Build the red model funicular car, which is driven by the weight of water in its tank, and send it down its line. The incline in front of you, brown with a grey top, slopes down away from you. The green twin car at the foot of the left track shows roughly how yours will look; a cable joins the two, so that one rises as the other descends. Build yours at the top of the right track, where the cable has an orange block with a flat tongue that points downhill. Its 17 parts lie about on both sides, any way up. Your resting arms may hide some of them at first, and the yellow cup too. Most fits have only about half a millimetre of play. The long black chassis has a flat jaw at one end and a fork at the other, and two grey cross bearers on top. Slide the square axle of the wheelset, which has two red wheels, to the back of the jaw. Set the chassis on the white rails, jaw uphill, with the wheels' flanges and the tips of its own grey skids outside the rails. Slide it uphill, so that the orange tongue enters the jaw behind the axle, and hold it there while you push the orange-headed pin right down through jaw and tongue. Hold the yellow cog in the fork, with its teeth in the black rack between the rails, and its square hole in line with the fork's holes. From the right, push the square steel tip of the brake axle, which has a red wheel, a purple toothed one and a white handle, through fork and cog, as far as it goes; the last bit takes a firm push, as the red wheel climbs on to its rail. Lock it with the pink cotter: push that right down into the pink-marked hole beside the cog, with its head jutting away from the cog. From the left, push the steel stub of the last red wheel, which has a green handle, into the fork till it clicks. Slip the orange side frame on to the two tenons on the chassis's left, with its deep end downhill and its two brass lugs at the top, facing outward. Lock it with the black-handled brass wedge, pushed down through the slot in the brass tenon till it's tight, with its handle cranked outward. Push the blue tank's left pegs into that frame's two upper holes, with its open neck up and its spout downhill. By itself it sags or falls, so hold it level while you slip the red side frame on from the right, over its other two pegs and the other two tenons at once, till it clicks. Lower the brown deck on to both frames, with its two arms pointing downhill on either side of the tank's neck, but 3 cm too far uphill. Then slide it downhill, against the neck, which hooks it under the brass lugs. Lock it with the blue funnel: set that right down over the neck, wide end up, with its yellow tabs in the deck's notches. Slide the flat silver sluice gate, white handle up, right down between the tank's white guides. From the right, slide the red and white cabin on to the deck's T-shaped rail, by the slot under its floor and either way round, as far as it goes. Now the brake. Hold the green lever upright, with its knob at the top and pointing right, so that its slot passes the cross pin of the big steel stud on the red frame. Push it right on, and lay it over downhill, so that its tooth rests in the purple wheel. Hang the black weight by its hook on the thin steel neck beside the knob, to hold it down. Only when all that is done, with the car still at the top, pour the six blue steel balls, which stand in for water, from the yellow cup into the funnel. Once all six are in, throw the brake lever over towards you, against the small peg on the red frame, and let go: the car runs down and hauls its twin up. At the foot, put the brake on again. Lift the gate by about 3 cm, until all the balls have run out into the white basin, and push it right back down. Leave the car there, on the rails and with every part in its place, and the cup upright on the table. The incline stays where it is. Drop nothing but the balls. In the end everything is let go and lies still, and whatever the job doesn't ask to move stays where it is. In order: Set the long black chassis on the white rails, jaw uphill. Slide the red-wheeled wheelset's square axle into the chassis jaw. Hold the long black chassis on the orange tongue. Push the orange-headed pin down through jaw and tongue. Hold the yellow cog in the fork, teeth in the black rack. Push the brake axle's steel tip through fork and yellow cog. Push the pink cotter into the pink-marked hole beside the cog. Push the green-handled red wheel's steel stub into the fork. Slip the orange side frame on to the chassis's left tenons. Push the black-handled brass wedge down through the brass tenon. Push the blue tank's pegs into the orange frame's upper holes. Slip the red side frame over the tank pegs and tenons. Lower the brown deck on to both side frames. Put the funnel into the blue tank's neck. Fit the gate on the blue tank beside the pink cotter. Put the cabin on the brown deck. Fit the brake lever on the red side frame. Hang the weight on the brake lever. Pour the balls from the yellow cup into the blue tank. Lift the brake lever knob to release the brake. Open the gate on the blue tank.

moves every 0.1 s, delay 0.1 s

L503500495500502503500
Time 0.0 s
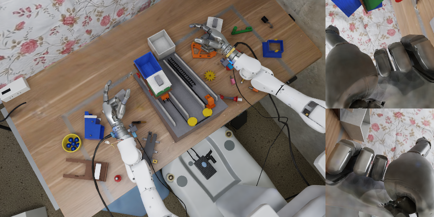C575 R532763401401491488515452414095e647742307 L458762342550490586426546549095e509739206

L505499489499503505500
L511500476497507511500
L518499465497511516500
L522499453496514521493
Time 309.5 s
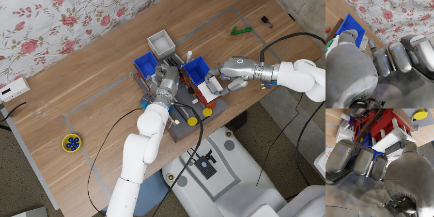C575 R545729330459587471556499417045e684707319 L489728345437539567569491571029e474691205

R509480509501501500507e502503496
R514468515e503502495
R508475521502503502500
R502489523502503502500
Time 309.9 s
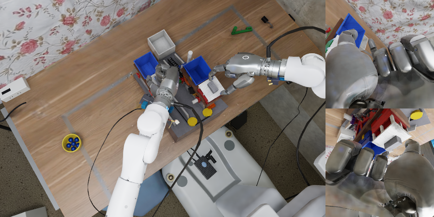C575 R548722332460587471556498417052e685707318 L489728345437539567569491571029e474691205

R499503534502505501500
R498505546502507501500
R499511559502509500500
R501514567503510499500
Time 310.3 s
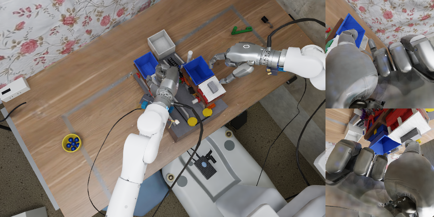C575 R548723344457587474552500414052e684707318 L489728345437539567569491571029e474691205

R504520570503510498495
R507523569504509498495
R510527567504509497494e491505506
R513530565503509496500e489506507
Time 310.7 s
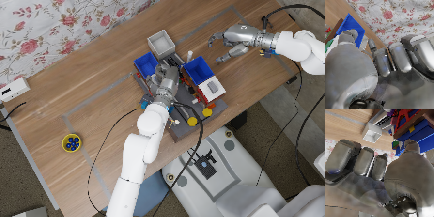C575 R549732369457588482542502409048e682707321 L489728345437539567569491571029e474691205

R515533561503509495494
R518535559504508494500
R521537555503507493500
R523539554503507492500
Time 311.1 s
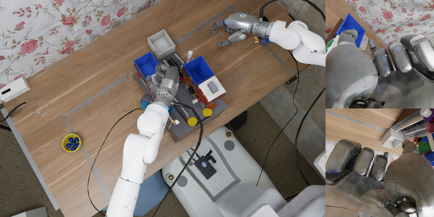C575 R555746391463592489533502406040e678709324 L489728345437539567569491571029e474691205

R526540551504507491500
R528541548504506490500
R531543544503505490500
R534543542503505489500
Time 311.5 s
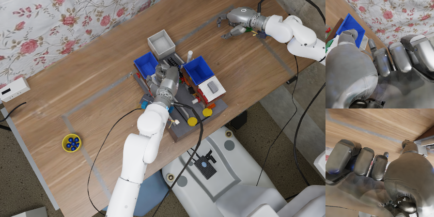C575 R566766410476597496526502403040e673711327 L489728345437539567569491571029e474691205

R535540538503504489500
R535537534503503489500e487507504
R532531528502503490500e489507503
R530527523501503491500
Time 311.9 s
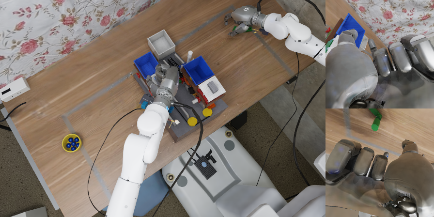C575 R578780420489599499523501403040e669712328 L489728345437539567569491571029e474691205

R524519519502502493500
R520514516502501494500
R513508512502501496500
R509503510502501498500
